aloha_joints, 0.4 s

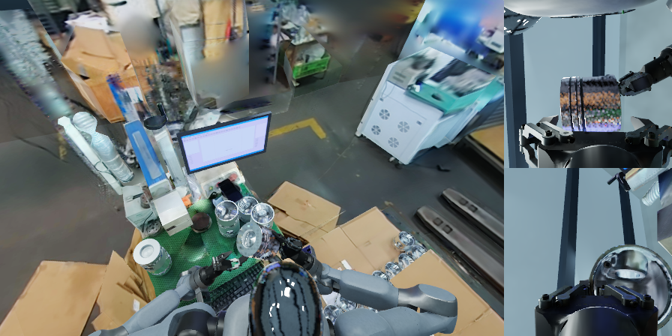R joints -15 26 -58 130 155 -23 -55, 291 5 445, 25 70 67, -25 72 -65, 9. L joints 96 -26 -19 -124 62 -27 -67, 248 108 371, 29 -71 64, 23 -59 -77, 103. Camera -58 54 1234, 63 4 -78, 6 -100 0
[1.674, -0.448, -0.331, -2.157, 1.085, -0.475, -1.168, 1.00, -0.266, 0.455, -1.006, 2.263, 2.697, -0.400, -0.959, 0.09]

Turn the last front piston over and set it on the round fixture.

[1.639, -0.428, -0.293, -2.164, 1.090, -0.479, -1.182, 1.00, -0.266, 0.455, -1.006, 2.263, 2.697, -0.399, -0.959, 0.00]
